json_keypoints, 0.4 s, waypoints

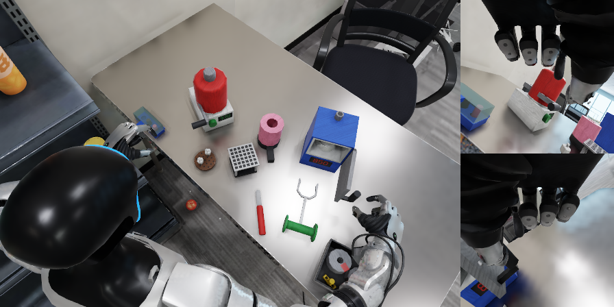R 281 -425 110, 58 64 -51, -74 67 -1, 34, tips 10 -79 139, 11 -129 136, 15 -88 86, 26 -92 78, 38 -100 70. L 287 101 139, 32 -79 -52, 92 12 38, 31, tips 5 82 131, 5 129 131, 11 95 81, 26 99 78, 41 102 69. Camera 1 -184 781, 43 13 -89, 28 -96 0
{"right": {"points": [211.4, -501.5, 170.6, 301.2, -443.3, 110.0, 261.2, -407.0, 109.5], "thumb": [9.7, -79.3, 138.5], "index": [10.8, -129.1, 136.4], "middle": [14.9, -87.8, 85.6], "ring": [26.3, -92.4, 77.9], "little": [38.0, -100.1, 69.8]}, "left": {"points": [248.9, 196.0, 201.0, 310.6, 104.0, 148.5, 264.2, 97.9, 129.1], "thumb": [4.6, 81.9, 130.7], "index": [5.0, 129.5, 130.7], "middle": [11.1, 95.0, 81.1], "ring": [26.1, 99.1, 77.7], "little": [40.5, 102.4, 68.6]}}

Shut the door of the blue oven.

{"right": {"points": [217.3, -498.9, 168.7, 307.0, -440.0, 109.0, 268.6, -404.8, 108.8], "index": [10.6, -129.5, 136.4], "little": [38.0, -100.1, 69.7]}, "left": {"points": [248.5, 196.0, 201.0, 311.8, 104.3, 149.2, 263.0, 97.7, 128.6], "thumb": [4.9, 83.1, 130.4], "index": [5.3, 128.0, 130.4]}}
